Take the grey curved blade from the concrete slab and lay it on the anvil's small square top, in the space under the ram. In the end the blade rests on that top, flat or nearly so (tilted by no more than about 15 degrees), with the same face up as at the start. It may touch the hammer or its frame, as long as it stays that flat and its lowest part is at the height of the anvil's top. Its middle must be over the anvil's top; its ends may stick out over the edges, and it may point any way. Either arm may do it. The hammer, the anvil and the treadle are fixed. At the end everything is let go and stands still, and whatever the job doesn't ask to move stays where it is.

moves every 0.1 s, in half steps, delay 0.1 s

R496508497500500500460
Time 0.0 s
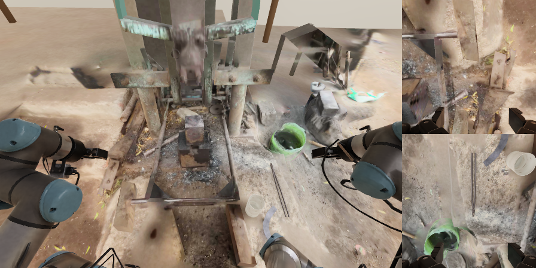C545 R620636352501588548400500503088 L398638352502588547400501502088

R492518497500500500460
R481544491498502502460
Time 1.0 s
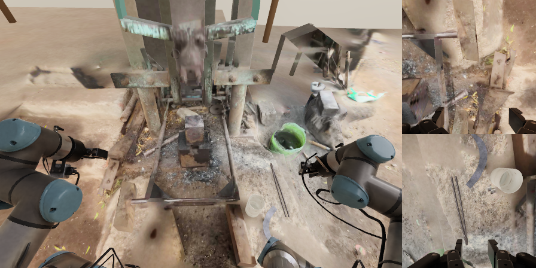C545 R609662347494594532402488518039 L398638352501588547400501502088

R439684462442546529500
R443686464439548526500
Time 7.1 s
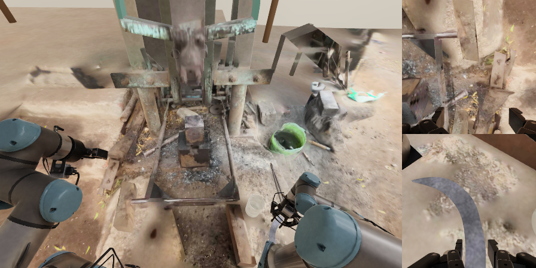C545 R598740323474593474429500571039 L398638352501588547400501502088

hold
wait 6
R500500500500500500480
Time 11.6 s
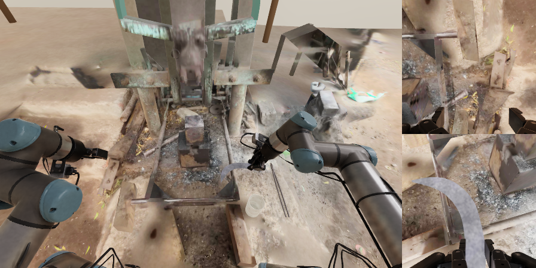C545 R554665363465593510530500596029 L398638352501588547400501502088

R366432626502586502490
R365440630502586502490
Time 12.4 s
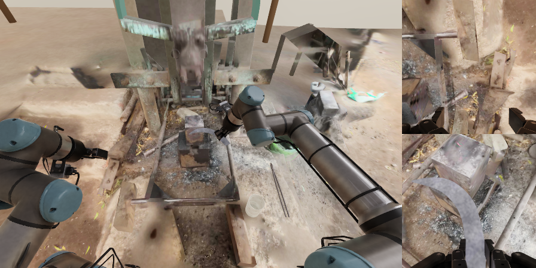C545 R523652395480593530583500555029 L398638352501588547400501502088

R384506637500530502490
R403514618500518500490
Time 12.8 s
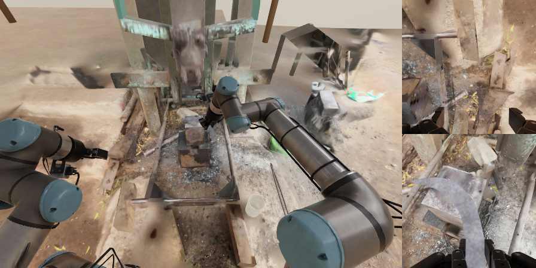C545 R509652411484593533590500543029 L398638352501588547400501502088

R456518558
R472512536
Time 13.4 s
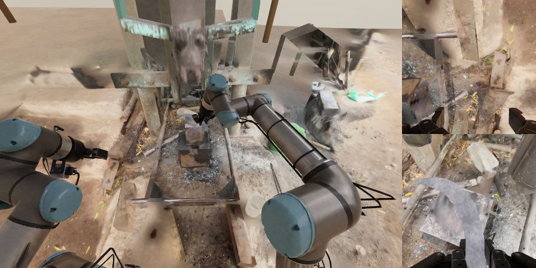C545 R502654420485593534591500541029 L398638352501588547400501502088

hold
hold
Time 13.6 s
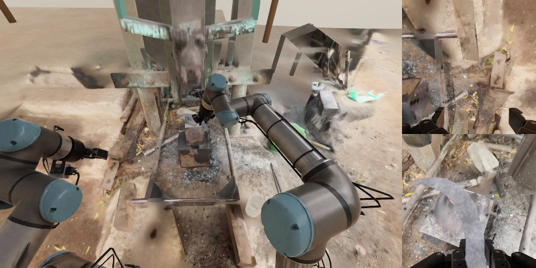C545 R502654420485593534591500541029 L398638352501588547400501502088

hold
R500502500
R500504500
R500506500
R500508500
R500510500
R500510500
R500510500
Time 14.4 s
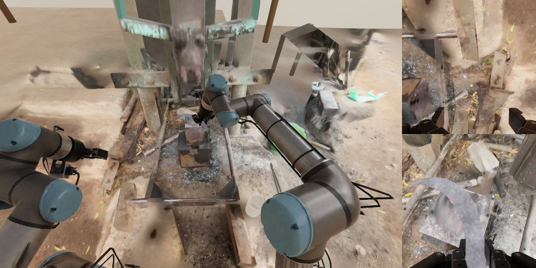C545 R502655420485593534591500541029 L398638352501588547400501502088

R500508498
R500510498
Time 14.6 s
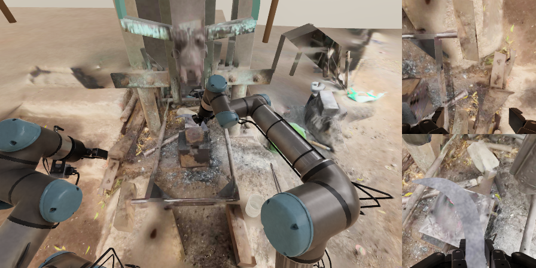C545 R502655420485593534591500541029 L398638352501588547400501502088

R500510498
R500508500
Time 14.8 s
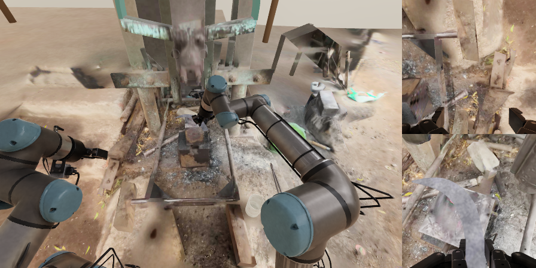C545 R502656420485593534591500541029 L398638352501588547400501502088

R502508500
R502506500
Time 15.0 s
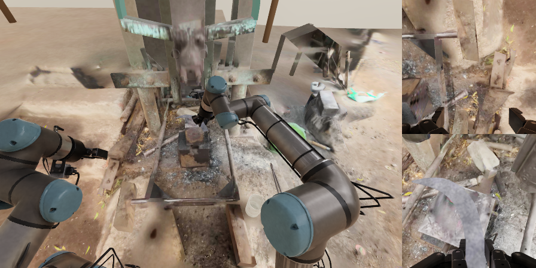C545 R502656420485593534591500541029 L398638352501588547400501502088

R502508500
R502508500
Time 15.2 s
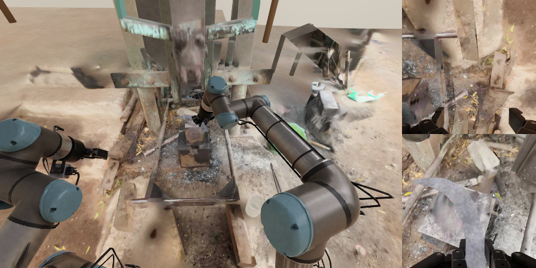C545 R502657420485593534591500541029 L398638352501588547400501502088

R502506500
R500506500
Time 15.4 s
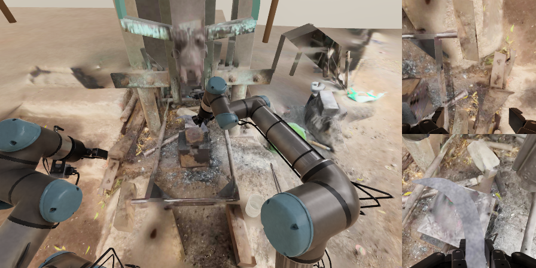C545 R502657420485593534591500541029 L398638352501588547400501502088

R500508500
R500506500
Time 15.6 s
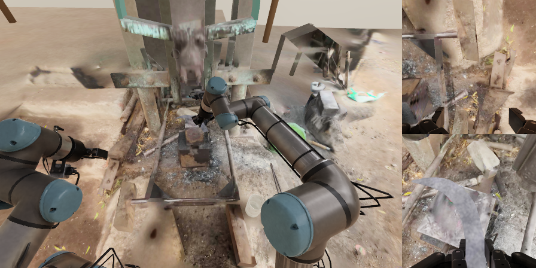C545 R502657420485593534591500541029 L398638352501588547400501502088

R502508500
R500500500
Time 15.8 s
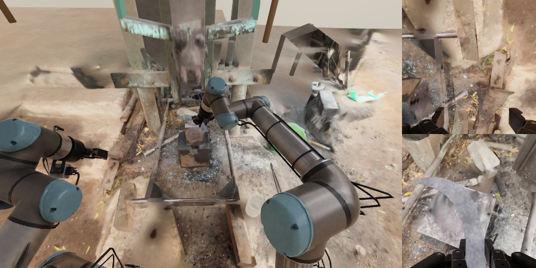C545 R502657420484593534591500541029 L398638352501588547400501502088

hold
R500498498
hold
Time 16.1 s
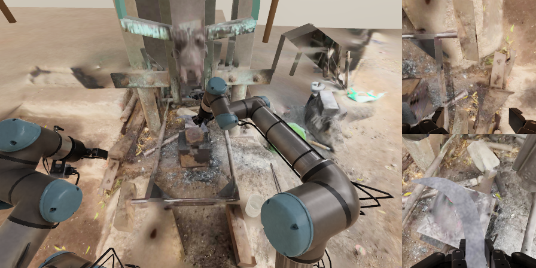C545 R502657420484593534591500541029 L398638352501588547400501502088

hold
hold
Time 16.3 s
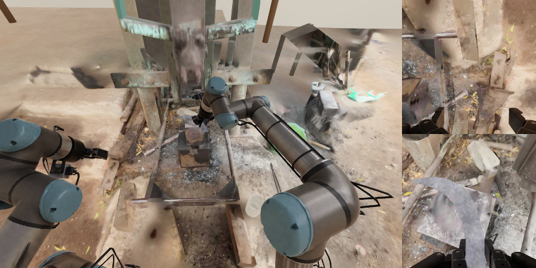C545 R502657420485593534591500541029 L398638352501588547400501502088

hold
R500500500500500500520
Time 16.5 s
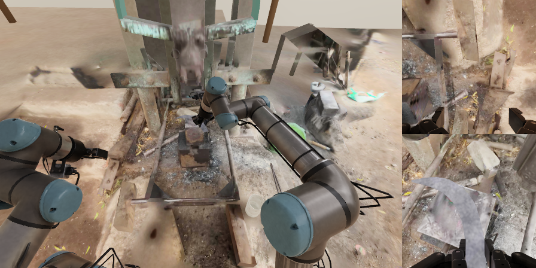C545 R502657420485593534591500541029 L398638352501588547400501502088

R500500500500500500520
R500500500500500500520
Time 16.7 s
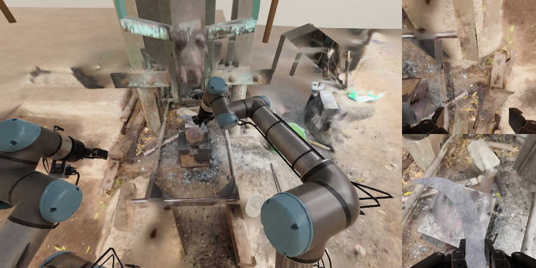C545 R502657420485593534591500541029 L398638352501588547400501502088

R500500500500500500520
R500500500500500500514
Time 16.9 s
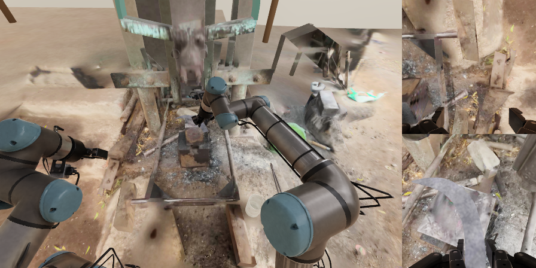C545 R502657420485593534591500541042 L398638352501588547400501502088

hold
hold
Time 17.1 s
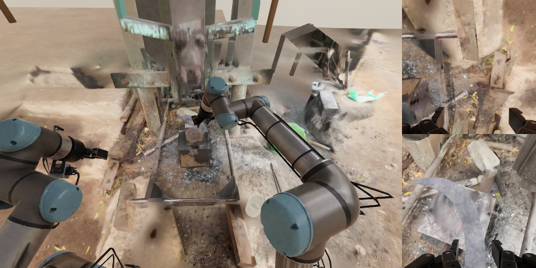C545 R502657420485593534591500541049 L398638352501588547400501502088

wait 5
R503492496
R503486492
R511478471
R518468452
R528464419
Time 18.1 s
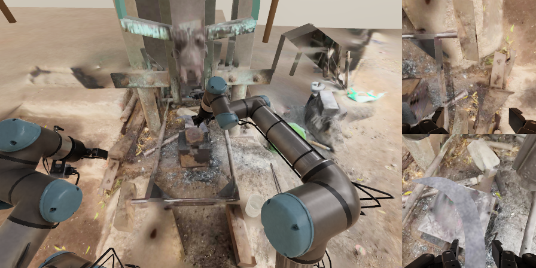C545 R502656419485593533591500541049 L398638352501588547400501502088

R538466395
R540466383
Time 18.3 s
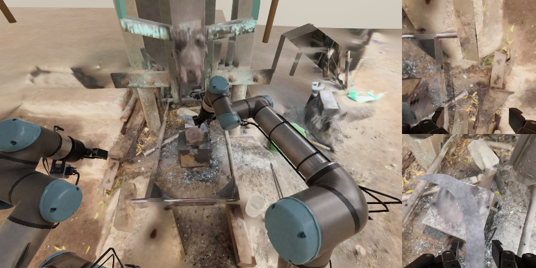C545 R504654415485593534591500541049 L398638352501588547400501502088

R542466379
R538468391
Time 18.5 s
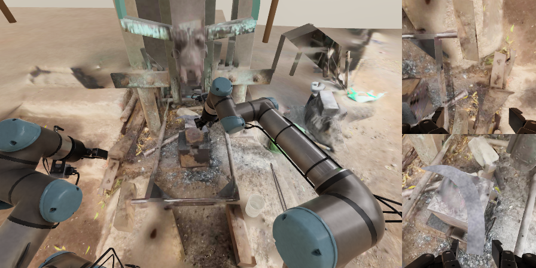C545 R506652408485593533591500541049 L398638352501588547400501502088

R534468404
R527474425
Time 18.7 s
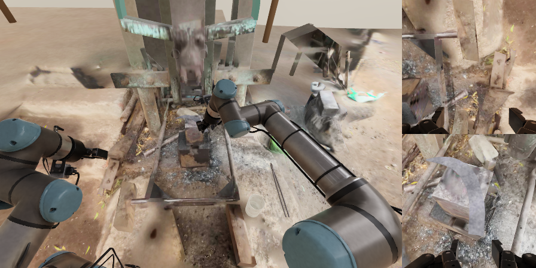C545 R508650402485593534591500541049 L398638352501588547400501502088

R519480444
R512486463
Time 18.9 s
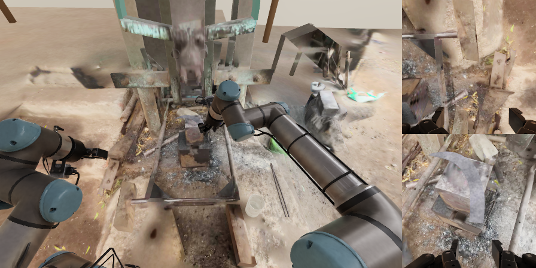C545 R510648397485593534591500541049 L398638352501588547400501502088

R508492479
R504496487
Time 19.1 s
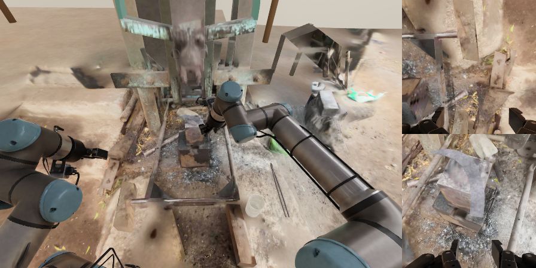C545 R511648394485593534591500541049 L398638352501588547400501502088

R503498492
R503498496
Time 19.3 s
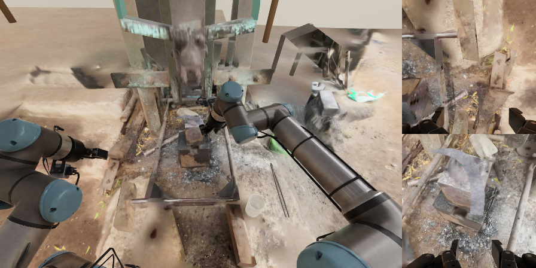C545 R511647394485593534591500541049 L398638352501588547400501502088

hold
hold
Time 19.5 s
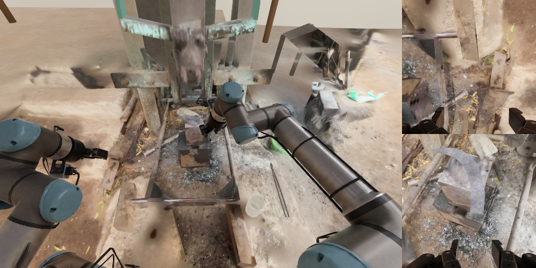C545 R511647393485593534591500541049 L398638352501588547400501502088

hold
hold
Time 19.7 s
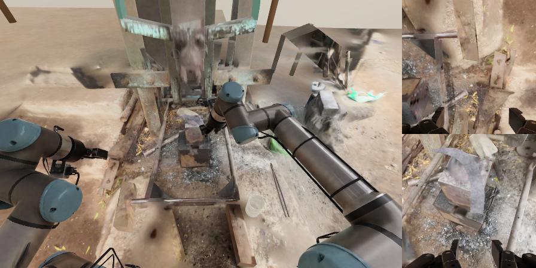C545 R511647393485593534591500541049 L398638352501588547400501502088

hold
hold
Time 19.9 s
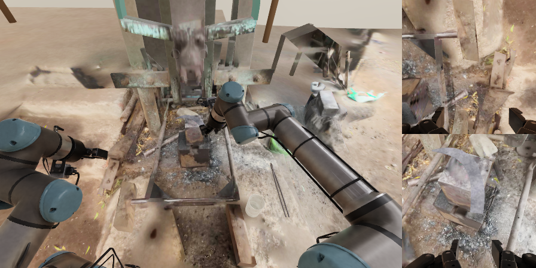C545 R511647393485593534591500541049 L398638352501588547400501502088

hold
hold
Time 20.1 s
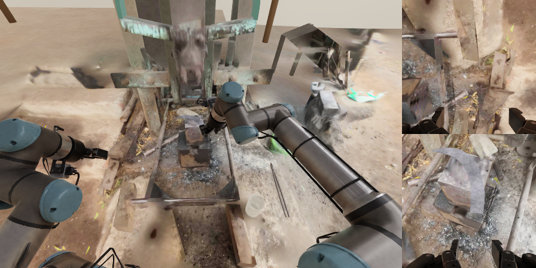C545 R512647393485593534591500541049 L398638352501588547400501502088

hold
hold
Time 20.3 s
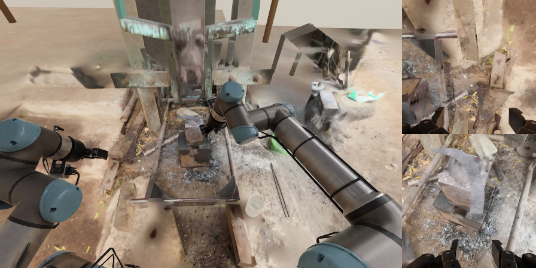C545 R512647393485593534591500541049 L398638352501588547400501502088

hold
hold
